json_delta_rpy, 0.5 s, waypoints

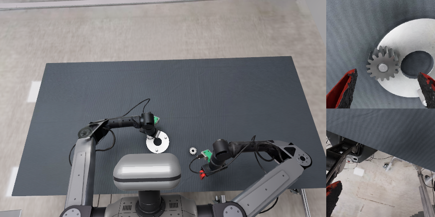R 162 -271 182, -29 2 -96, 34 -93 -13, 97. L 404 29 59, 0 -1 -100, -43 -90 1, 66. Camera 74 -44 1205, 40 0 -92, -3 -100 -1

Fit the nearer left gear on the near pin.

{"left": {"position": {"x": -121.4, "y": 115.3, "z": -1.6}, "rotation": {"roll": 2.9, "pitch": 5.3, "yaw": 25.4}, "grip": 0.68}}
